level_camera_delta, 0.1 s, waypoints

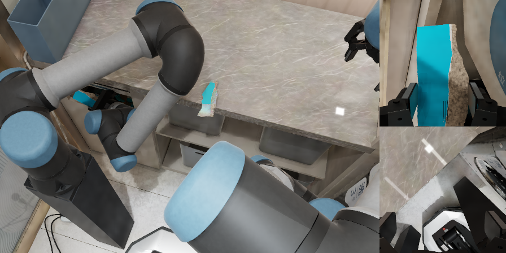R 377 633 456, 0 100 -2, 50 -2 -86, 85. L -370 1198 721, -67 49 55, 48 -28 83, 48. Camera 947, 0 89 46, 100 0 0

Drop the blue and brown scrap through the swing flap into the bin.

L503504509504502496461
